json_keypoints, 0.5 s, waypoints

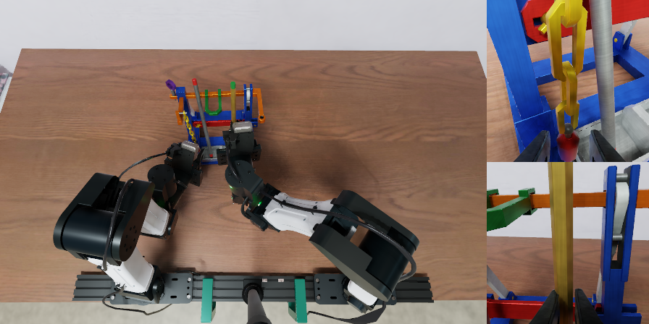R 380 51 170, 99 15 -9, 14 -99 -3, 11. L 359 158 57, 88 -34 -33, -36 -93 0, 27. Camera 60 34 796, 34 -1 -94, 0 -100 1
{"right": {"points": [261.9, 33.1, 180.4, 378.0, 66.0, 170.4, 382.4, 35.3, 169.3]}, "left": {"points": [253.3, 199.1, 96.4, 350.5, 136.3, 56.7, 367.5, 180.1, 56.8]}}

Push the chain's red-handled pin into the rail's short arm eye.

{"right": {"points": [271.9, 34.5, 182.0, 387.2, 61.9, 160.8, 390.1, 42.1, 160.0]}, "left": {"points": [253.4, 199.1, 96.5, 355.4, 148.9, 57.0, 362.7, 167.5, 57.0]}}
